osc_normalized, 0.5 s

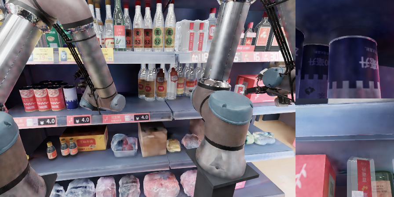R 280 -726 -207, 89 -17 -42, 19 98 0, 87. L 661 191 -204, 87 38 -31, -40 92 0, 60. Camera -330 35 30, 91 -24 -33, -25 -97 0

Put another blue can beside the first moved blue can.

[0.000, 0.000, 0.000, 0.000, 0.000, 0.000, -1.00, -0.529, -0.166, 0.016, 0.002, 0.001, 0.063, 0.57]
